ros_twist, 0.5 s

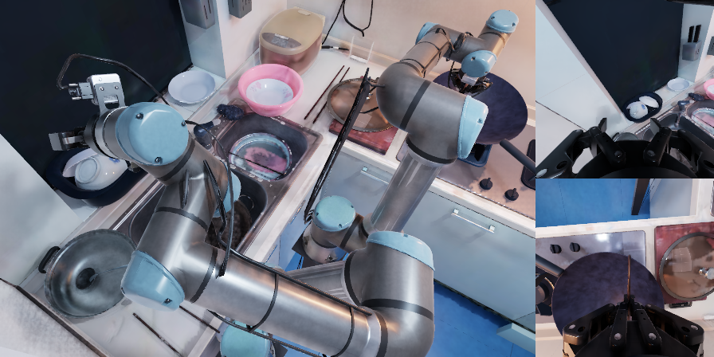R -142 -876 440, -1 -18 -98, 100 -2 0, 6. L 393 127 813, 81 -6 -59, -33 -87 -36, 88. Camera -127 299 1315, 32 -46 -83, -82 -57 0

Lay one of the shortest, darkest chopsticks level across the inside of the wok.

right_twist: {linear: {x: 0.002, y: 0.000, z: 0.000}, angular: {x: 0.00, y: 0.00, z: 0.01}}
right_gripper: {position: 0.000}
left_twist: {linear: {x: 0.000, y: 0.000, z: 0.000}, angular: {x: 0.00, y: 0.00, z: 0.00}}
left_gripper: {position: 0.088}
